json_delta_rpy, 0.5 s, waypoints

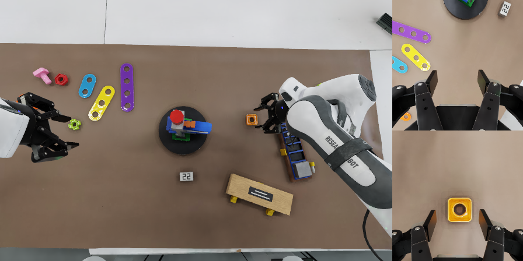R 621 -238 47, -1 42 -91, 100 2 0, 65. L 527 301 298, 2 -18 -98, -93 -38 5, 66. Camera 459 9 765, 16 -2 -99, 0 -100 2

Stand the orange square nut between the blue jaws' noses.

{"right": {"position": {"x": 3.1, "y": 7.4, "z": -28.7}, "rotation": {"roll": 0.0, "pitch": -0.2, "yaw": 0.0}, "grip": 0.73}, "left": {"position": {"x": 0.1, "y": 0.0, "z": 0.2}, "grip": 0.76}}
